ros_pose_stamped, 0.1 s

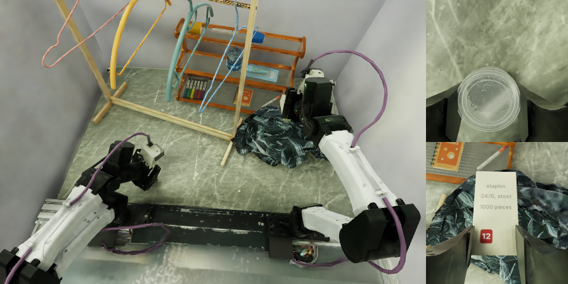R 343 -262 233, 85 -1 -52, -1 -100 0, 46. L 148 223 51, 53 -41 -74, -64 -77 -3, 57. Camera -181 -15 841, 52 2 -85, 6 -100 1
right_pose: {position: {x: 0.3435, y: -0.2619, z: 0.2327}, orientation: {x: 0.872, y: -0.004, z: 0.490, w: 0.001}}
right_gripper: {position: 0.0459}
left_pose: {position: {x: 0.1481, y: 0.2231, z: 0.0505}, orientation: {x: 0.875, y: -0.324, z: 0.344, w: 0.108}}
left_gripper: {position: 0.0567}

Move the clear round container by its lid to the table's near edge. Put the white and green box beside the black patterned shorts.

right_pose: {position: {x: 0.2852, y: -0.2591, z: 0.1973}, orientation: {x: 0.907, y: 0.020, z: 0.421, w: -0.008}}
right_gripper: {position: 0.0279}
left_pose: {position: {x: 0.1392, y: 0.2206, z: 0.0333}, orientation: {x: 0.876, y: -0.330, z: 0.329, w: 0.126}}
left_gripper: {position: 0.0419}
